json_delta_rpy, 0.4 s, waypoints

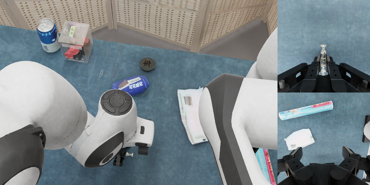R 329 -242 319, 0 0 -100, -100 -1 0, 85. L 327 37 21, -3 1 -100, -100 -2 3, 11. Camera 20 -55 1023, 45 6 -89, 13 -99 0

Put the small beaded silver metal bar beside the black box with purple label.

{"left": {"position": {"x": 2.8, "y": -1.0, "z": 0.1}, "rotation": {"roll": -0.5, "pitch": -1.5, "yaw": -1.0}, "grip": 0.01}}
